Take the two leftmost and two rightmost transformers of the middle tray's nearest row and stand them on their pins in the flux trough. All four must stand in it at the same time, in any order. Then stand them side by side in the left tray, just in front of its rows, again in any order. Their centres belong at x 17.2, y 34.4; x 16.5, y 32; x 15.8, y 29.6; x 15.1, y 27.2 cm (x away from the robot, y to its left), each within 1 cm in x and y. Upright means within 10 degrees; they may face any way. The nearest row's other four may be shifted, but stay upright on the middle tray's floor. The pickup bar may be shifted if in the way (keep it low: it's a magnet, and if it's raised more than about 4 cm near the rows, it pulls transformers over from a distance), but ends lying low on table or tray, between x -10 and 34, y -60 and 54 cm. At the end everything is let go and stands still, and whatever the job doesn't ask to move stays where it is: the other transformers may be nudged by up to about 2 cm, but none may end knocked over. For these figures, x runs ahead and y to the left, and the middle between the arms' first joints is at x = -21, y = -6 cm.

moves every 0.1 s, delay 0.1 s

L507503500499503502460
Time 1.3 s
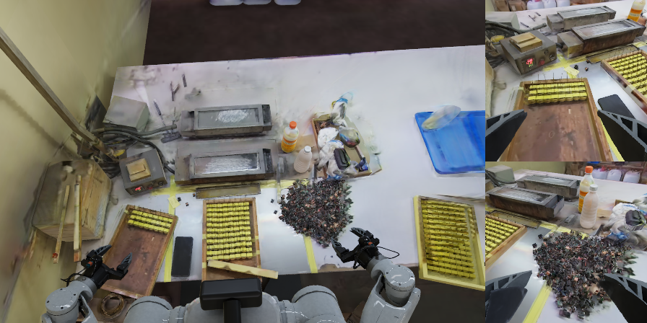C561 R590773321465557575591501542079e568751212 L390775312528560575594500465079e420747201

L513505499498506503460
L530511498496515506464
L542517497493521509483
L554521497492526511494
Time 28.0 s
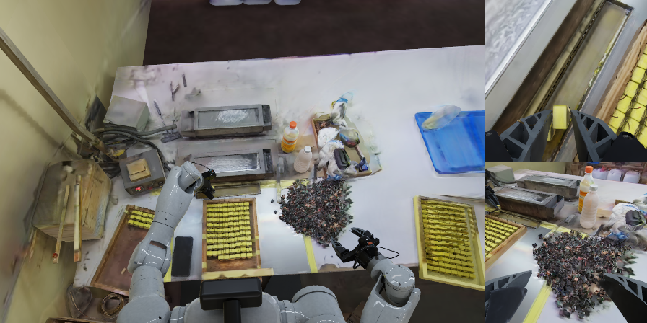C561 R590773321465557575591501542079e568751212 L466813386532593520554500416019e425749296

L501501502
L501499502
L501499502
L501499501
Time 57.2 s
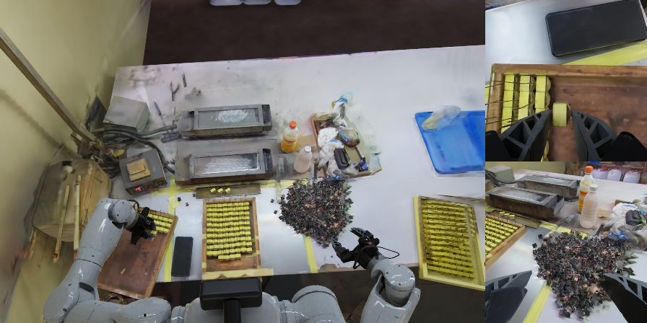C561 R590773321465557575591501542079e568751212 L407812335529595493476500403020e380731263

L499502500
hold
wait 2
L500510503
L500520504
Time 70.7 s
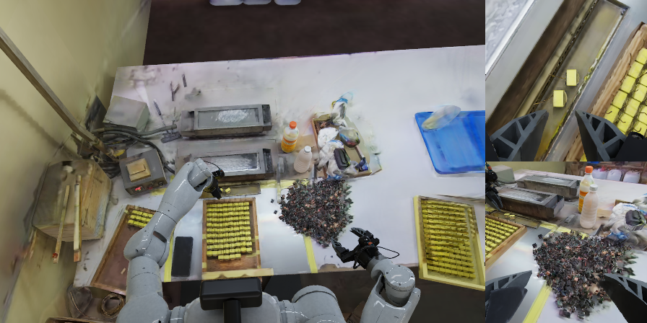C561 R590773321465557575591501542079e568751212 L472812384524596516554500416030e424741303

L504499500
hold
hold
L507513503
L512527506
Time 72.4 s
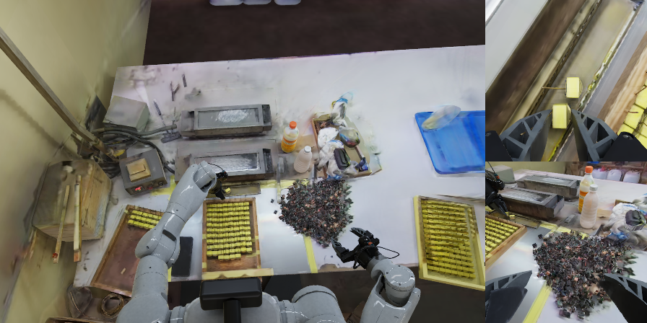C561 R590773321465557575591501542079e568751212 L476819386525596515556499417020e431743303

L500481503e496500499
L500488502e499502499
L503495500
L501498500
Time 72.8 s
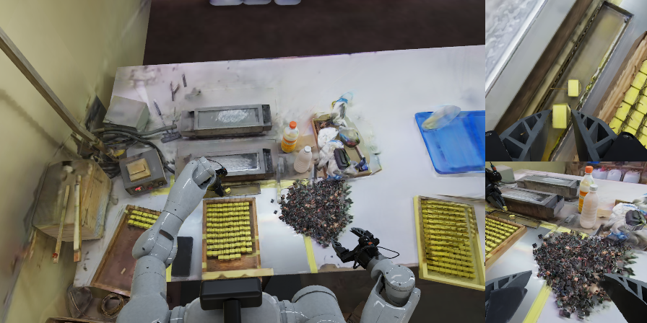C561 R590773321465557575591501542079e568751212 L476813386524596516555500417020e430742303

hold
hold
L498493499500502500490
L496486499500503500490
L483482494501507500490
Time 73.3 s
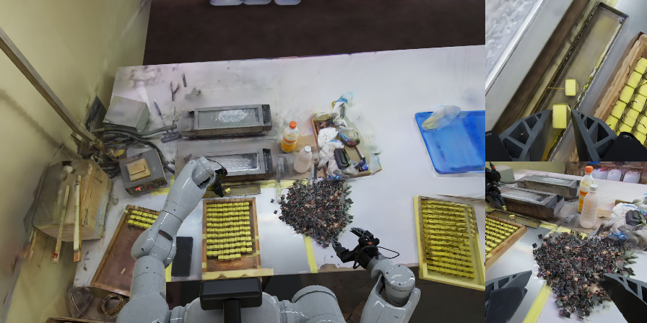C561 R590773321465557575591501542079e568751212 L475811386525596515554499416020e427742303

L471480487501510500490
L453488479501514501490
L447496472501518500490
L441501469500517501490
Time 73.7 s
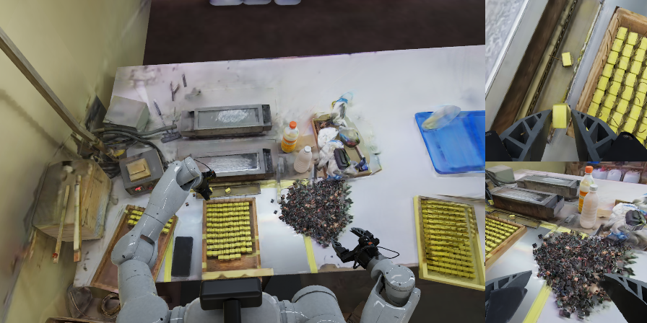C561 R590773321465557575591501542079e568751212 L461805379528595511538500408020e413739298

L442501469500516501490
L442501469500515500490
L442501469500515500490
L442500470500514500490
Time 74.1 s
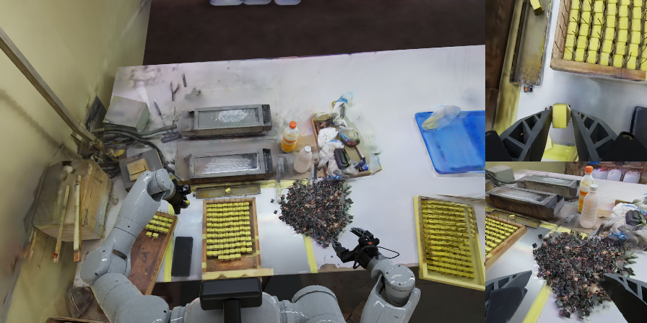C561 R590773321465557575591501542079e568751212 L434805363529596504512500401020e394735285

L442500470500514500490
L441500470500514501490
L441500470499515501490e476477478
L445503472499515500490e481479483
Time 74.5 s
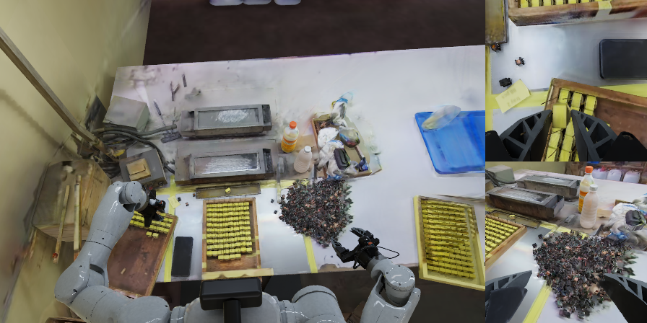C561 R590773321465557575591501542079e568751212 L412805349530595497488500401020e383729274

L446506475500515501490
L461511481500508501490
L474516486
L487515491
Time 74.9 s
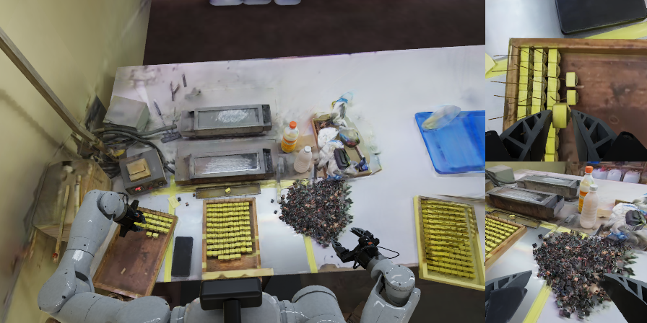C561 R590773321465557575591501542079e568751212 L396808341528596493475501403020e379724269

L491512494
L496508497
L498506498
L500503500e499495503
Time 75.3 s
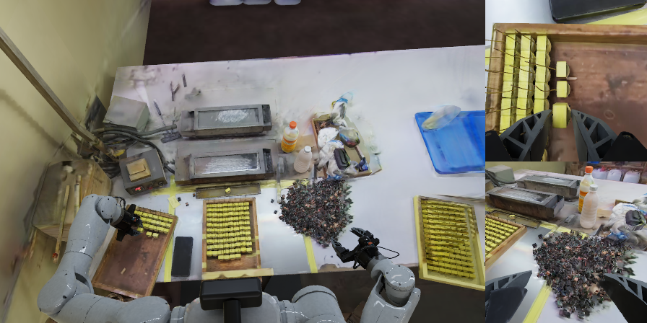C561 R590773321465557575591501542079e568751212 L393812339528596493476500403020e379724268

Le499495503
L498500501
hold
hold
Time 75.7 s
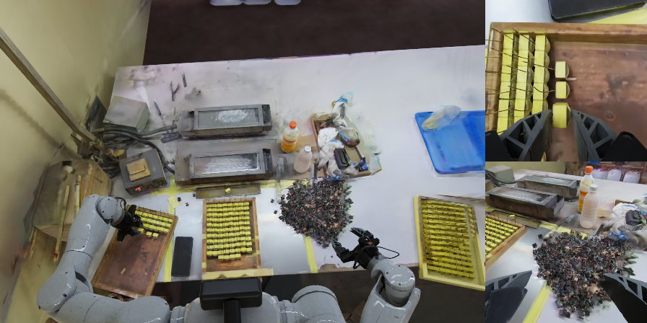C561 R590773321465557575591501542079e568751212 L393813339528596493476500403020e379724269

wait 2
L501510500
L501520500
L501521498
L500517497
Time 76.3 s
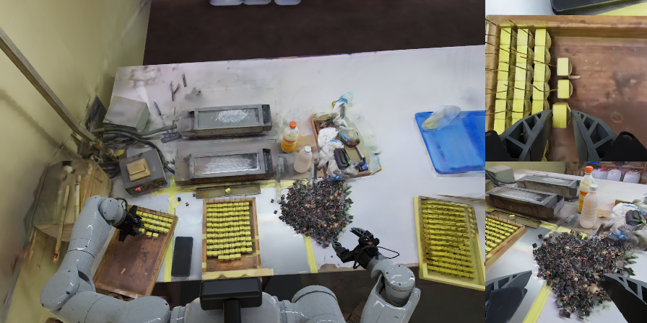C561 R590773321465557575591501542079e568751212 L393817340528596493476500403020e380725270

L501511498
L503509497
L502505498500501499514
L501503498499500500507
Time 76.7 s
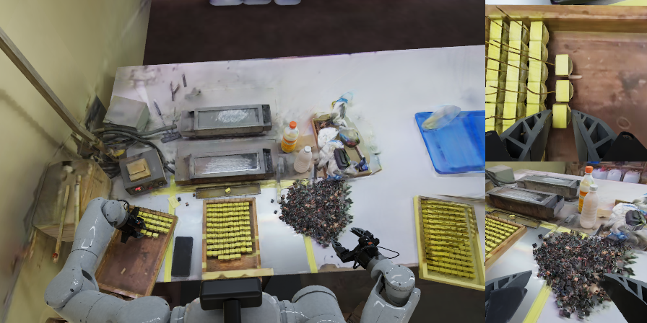C561 R590773321465557575591501542079e568751212 L394821339528596493475500403021e381727271

hold
hold
hold
hold
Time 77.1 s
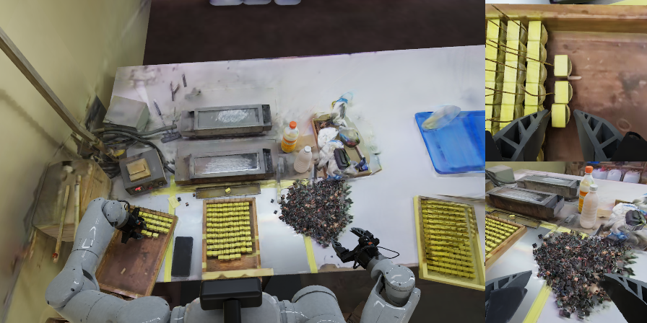C561 R590773321465557575591501542079e568751212 L394822339528596493476500403027e381727271

L500494499
L500488500
L501478502501498499500
L503471504501496499500
L515469510501494500504
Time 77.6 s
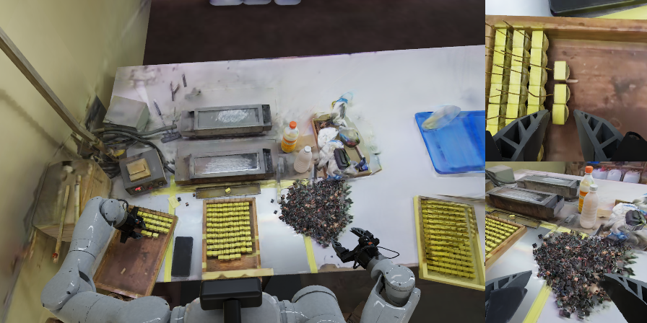C561 R590773321465557575591501542079e568751212 L394816339529595493478499402027e380725270

L528470516501492500500
L546480523501488499500
L557491528502483499500
L564497529502485499500
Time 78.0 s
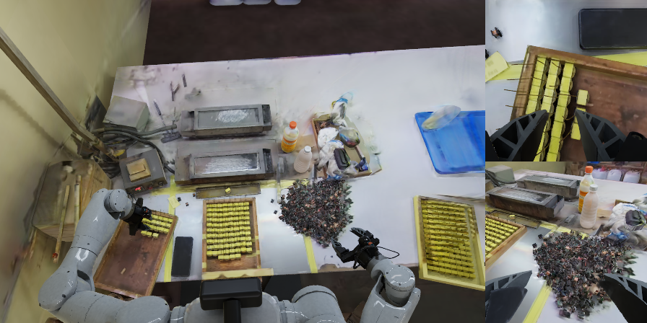C561 R590773321465557575591501542079e568751212 L410807348529596499499499400030e381725273

L563497529501487500500
L564497530501487499500
L564498529501487499500
L562498529500487499500
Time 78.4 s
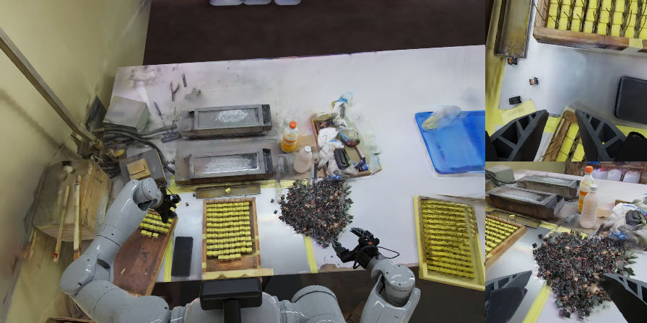C561 R590773321465557575591501542079e568751212 L432807359528596505518500402030e389732282

L561498529500487499500
L560499530501486500500
L561499529501486500500
L559500527500484500500
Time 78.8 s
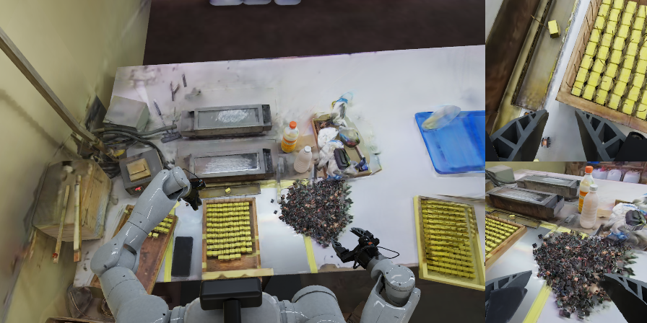C561 R590773321465557575591501542079e568751212 L457807372527596511538500408030e405738294

L555501527500482499500
L542505521500490499500
L530508514
L515509510
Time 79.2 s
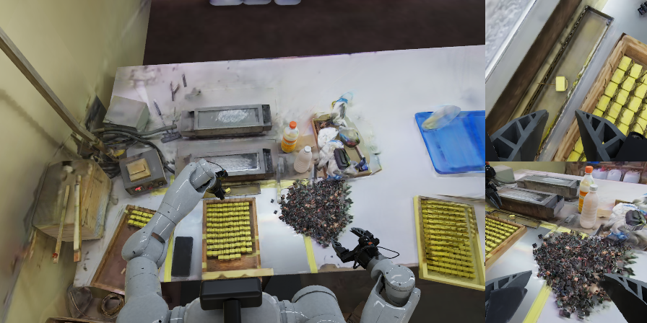C561 R590773321465557575591501542079e568751212 L478809383525596516554500416030e424741303

L510509506e518503501
L503507504e512504499
L504505500
L501503500
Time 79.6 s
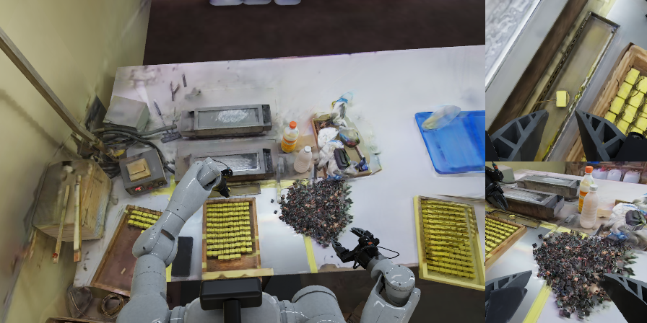C561 R590773321465557575591501542079e568751212 L481811385524596516554500416030e430741304

hold
hold
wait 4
L504514503
L509528506
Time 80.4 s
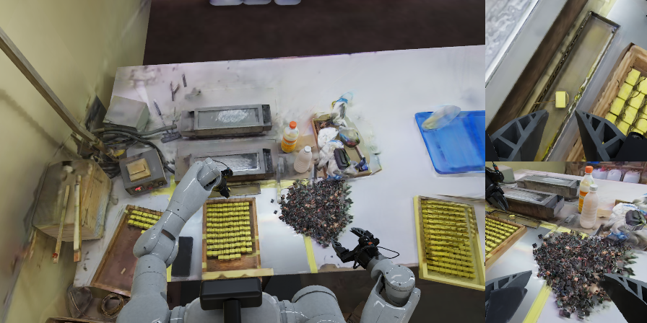C561 R590773321465557575591501542079e568751212 L482814386525595517554501416030e432742304

L507526502
L502517500
L500510501
L500507500
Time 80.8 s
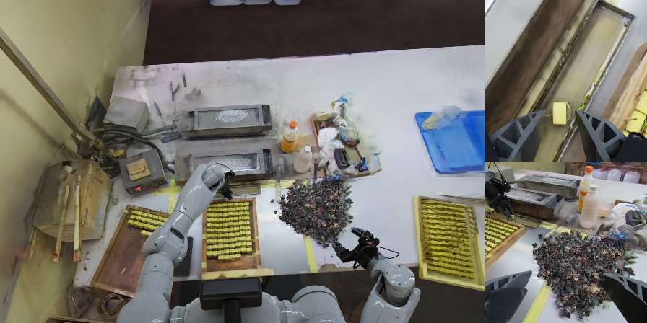C561 R590773321465557575591501542079e568751212 L484822387525596516554500416030e438742305

L500502500500499500479
L500499500500499500479
L501498500500500499489
L500499500500500500490
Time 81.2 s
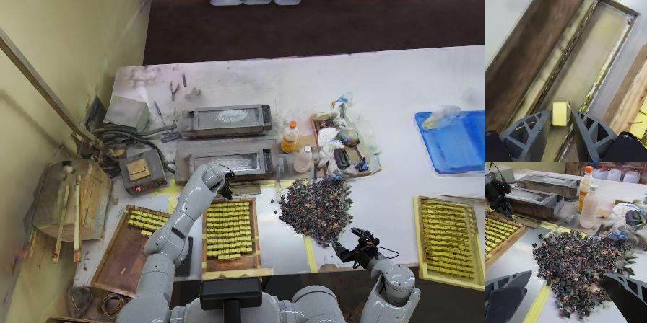C561 R590773321465557575591501542079e568751212 L484823387524596516555500416020e439742305

L500492500500500500490
L500486500500500500490
L500479501
L499475501
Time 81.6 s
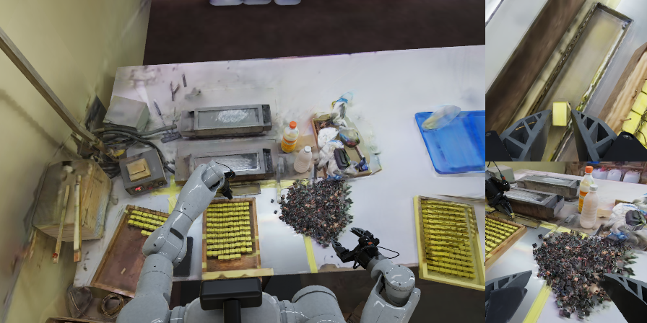C561 R590773321465557575591501542079e568751212 L484818386525596516555499417020e437742305

L500480503
L500488502
L500495500e502502499
L499497501e503502499
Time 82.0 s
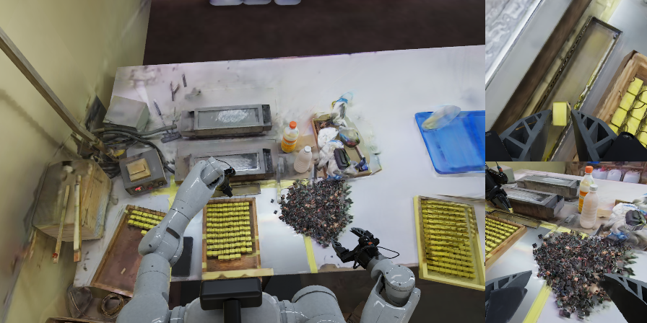C561 R590773321465557575591501542079e568751212 L483813387523596517555501416020e435741305

L503499499
hold
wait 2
L498492499500502500490
L496484498500504500490
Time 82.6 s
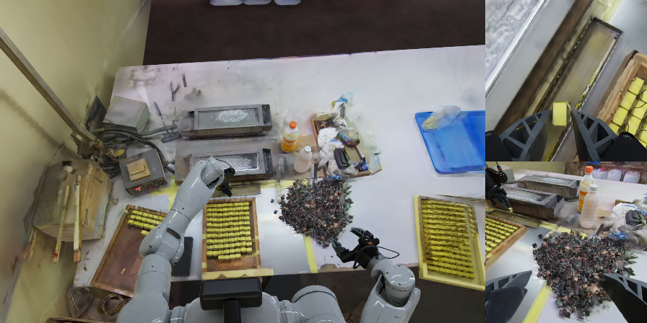C561 R590773321465557575591501542079e568751212 L484812386525596515554499416020e432741304

L476481493500508500490
L460481486501512500490
L442489480501514501490
L439497473500516501490
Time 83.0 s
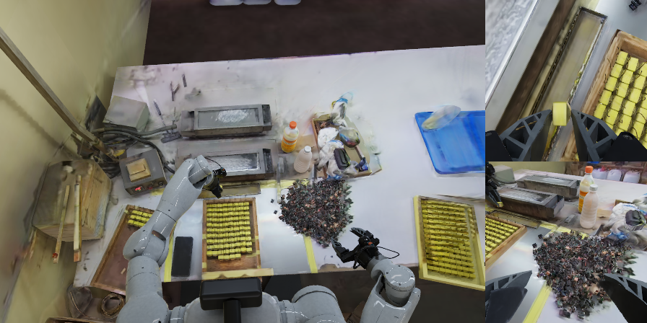C561 R590773321465557575591501542079e568751212 L470805380528595512539500408020e418739300

L433502472500515501490
L434501471500514501490
L434501472500513501490
L435500473500514500490
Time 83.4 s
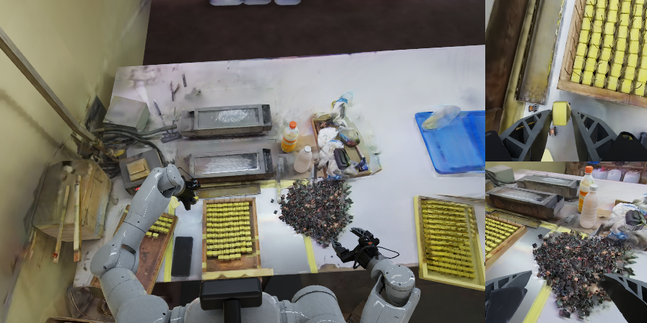C561 R590773321465557575591501542079e568751212 L443805368529596506518500402020e399736289

L434500472500514500490
L433500472500513501490
L434500472500513501490
L434500472499513500490
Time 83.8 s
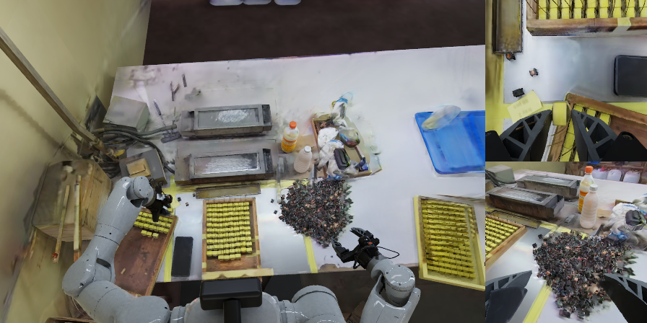C561 R590773321465557575591501542079e568751212 L420805356530596500498501400020e387731279

L434502473499515500490
L436503474500517501490e485481488
L450509479500509501490e489485491
L462515485
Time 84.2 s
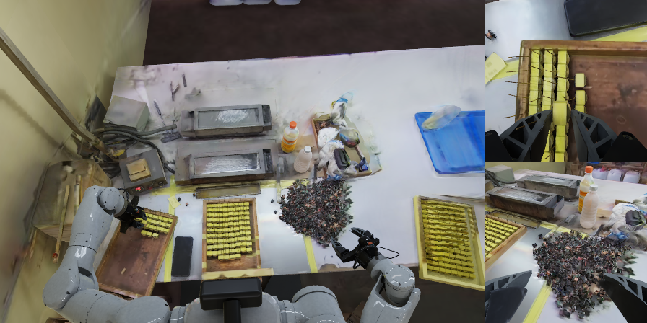C561 R590773321465557575591501542079e568751212 L395806345529595494476501403020e380725272

L479515491
L488514493
L495510497
L497507498
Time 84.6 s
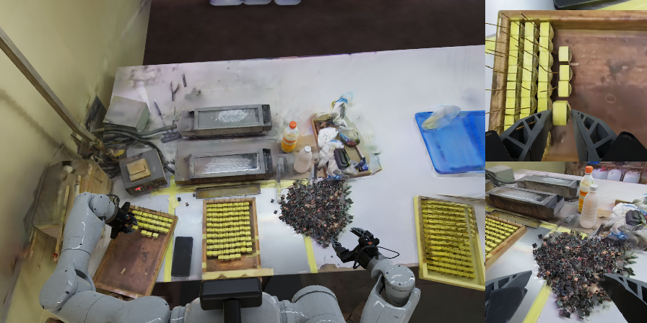C561 R590773321465557575591501542079e568751212 L387811341529596494475501403020e379724271

L499503499
Le499495502
Le499495502
L498499500
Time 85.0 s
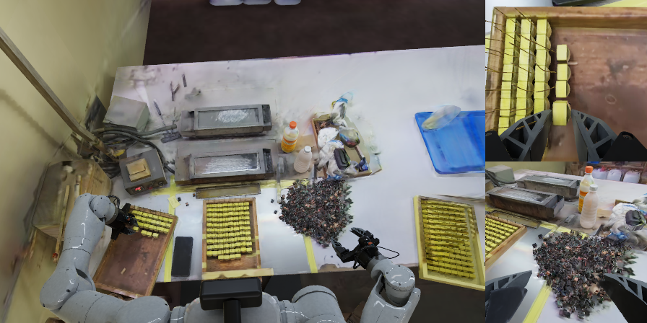C561 R590773321465557575591501542079e568751212 L387813341529595493475500403020e380724271

hold
hold
L498510501
L498520501
L499520499
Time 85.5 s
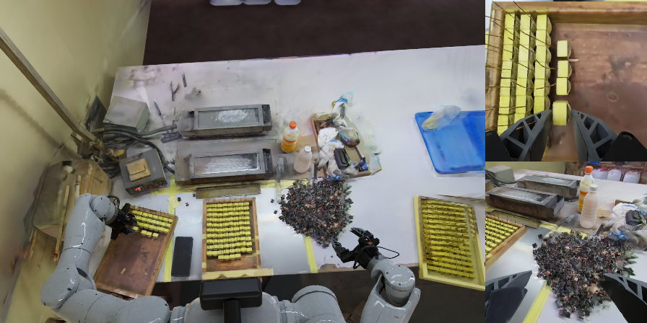C561 R590773321465557575591501542079e568751212 L386815341528596494475501403020e380724272

L499517498
L500512498
L503508497
L502504498499500500514
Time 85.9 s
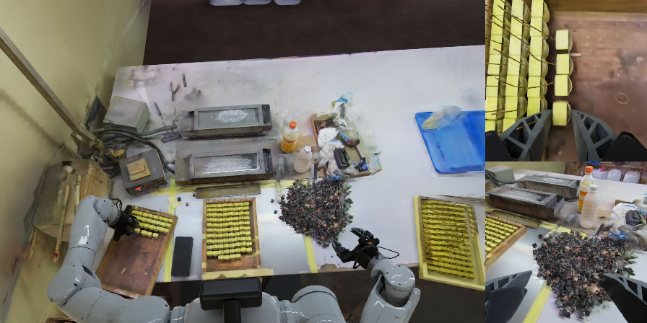C561 R590773321465557575591501542079e568751212 L386821341529596494475501403020e382727274

L501503499499500500507
hold
hold
hold
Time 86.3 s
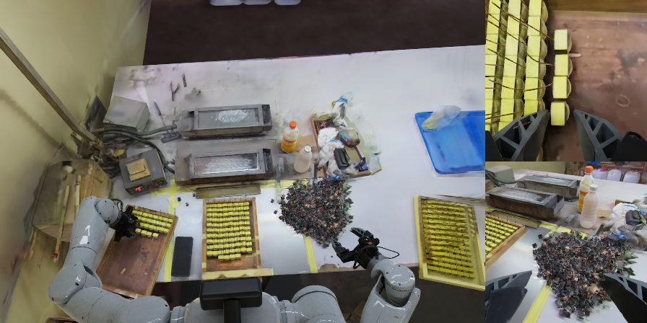C561 R590773321465557575591501542079e568751212 L387822341529596493476500403027e382727274

hold
L500494500
L500489500
L500482501
L500478502
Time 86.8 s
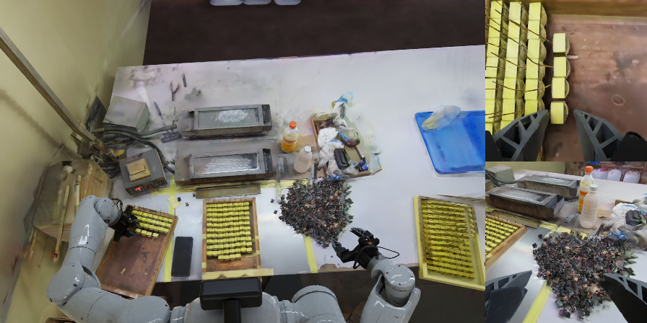C561 R590773321465557575591501542079e568751212 L387819340528596492475499403027e381726273

L498468498501500500533
L497460493501500500533
L495465488501500500520
L496474485
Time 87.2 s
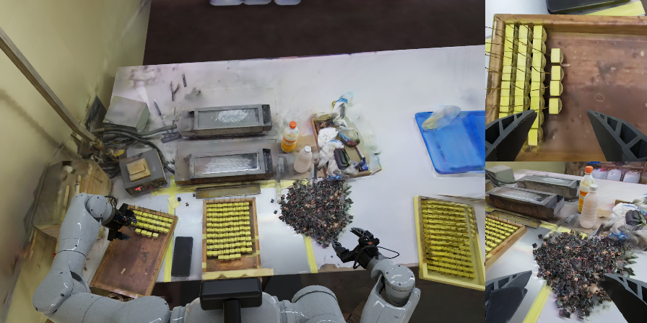C561 R590773321465557575591501542079e568751212 L386805338529596493476500403059e377719267

L496485485
L497490489
L499494494
L499496497
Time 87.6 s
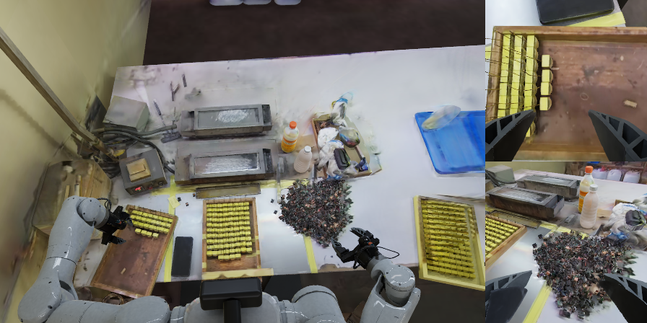C561 R590773321465557575591501542079e568751212 L385800333529596493475500403059e374715262

L500498498e498493499
Le498493500
hold
hold
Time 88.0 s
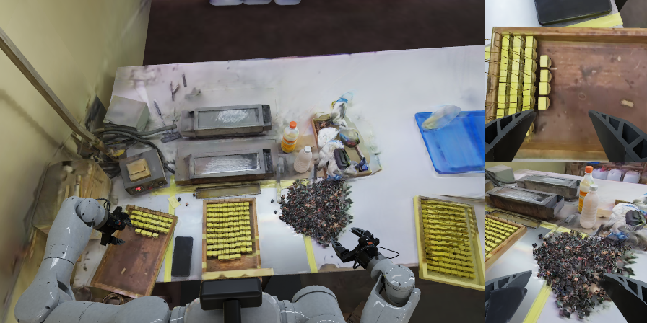C561 R590773321465557575591501542079e568751212 L384800332529596492475500403059e374713262

hold
hold
hold
hold
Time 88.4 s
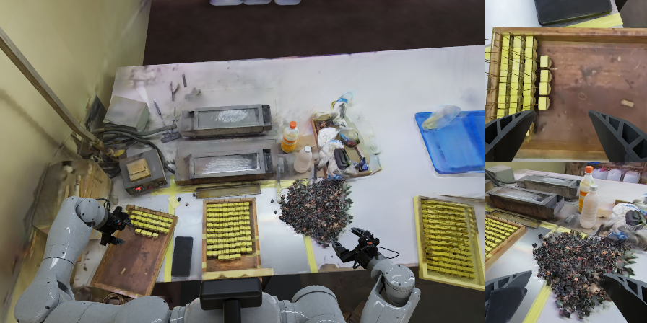C561 R590773321465557575591501542079e568751212 L385799332529596493475500403059e373712262

hold
hold
hold
hold
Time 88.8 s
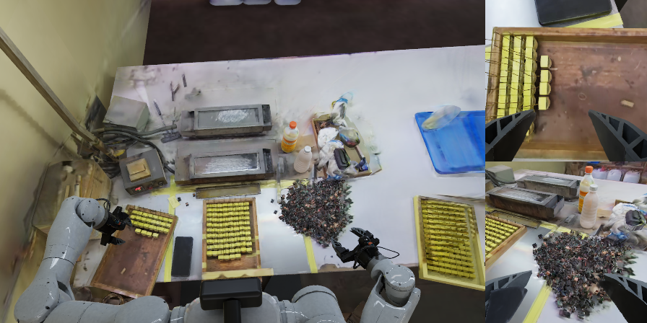C561 R590773321465557575591501542079e568751212 L385799332529596493475500403059e373712262

hold
hold
hold
hold
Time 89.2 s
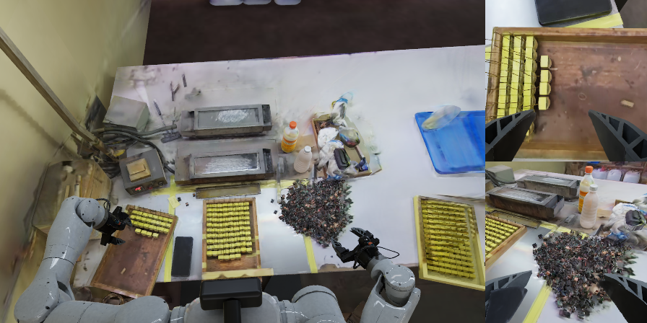C561 R590773321465557575591501542079e568751212 L385799332529596493475500403059e373712262

done
